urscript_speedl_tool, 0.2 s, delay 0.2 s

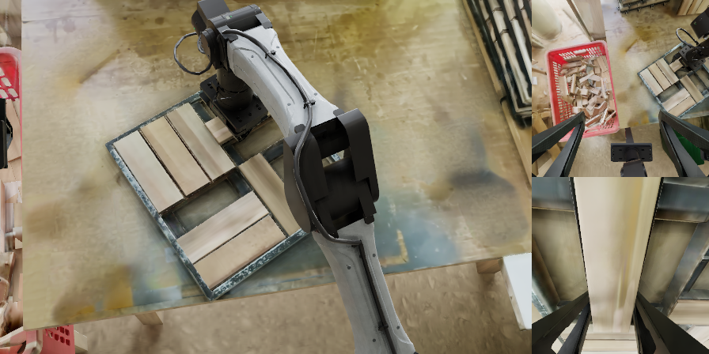R 11 837 449, -1 100 -3, 62 -1 -78, 52. L -281 531 263, -3 88 47, 100 1 3, 98. Camera 852, 8 92 39, 100 -8 0

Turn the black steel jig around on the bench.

speedl(in_tool([-0.059, -0.046, -0.001, -0.01, -0.01, -0.69]), a=5) # right
rq_move(229) # right
speedl(in_tool([0.000, 0.000, 0.000, 0.00, 0.00, 0.00]), a=5) # left
rq_move(0) # left
